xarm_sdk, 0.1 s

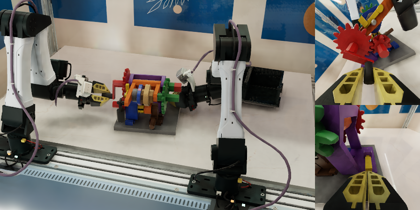R 364 -61 38, -9 95 -31, 100 10 -1, 0. L 272 137 73, 26 -95 -15, -73 -9 -67, 17. Camera -816 -344 756, 82 23 -52, 27 -96 0
right.set_servo_cartesian([364.2, -61.1, 38.1, -177.9, -71.9, 93.5])
right.set_gripper_position(0)
left.set_servo_cartesian([271.6, 137.1, 73.4, -102.9, -46.2, -155.2])
left.set_gripper_position(151)

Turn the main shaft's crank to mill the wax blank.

right.set_servo_cartesian([362.4, -58.3, 40.0, -178.5, -72.4, 94.5])
left.set_servo_cartesian([297.0, 141.0, 74.3, -102.9, -43.8, -153.2])
left.set_gripper_position(0)
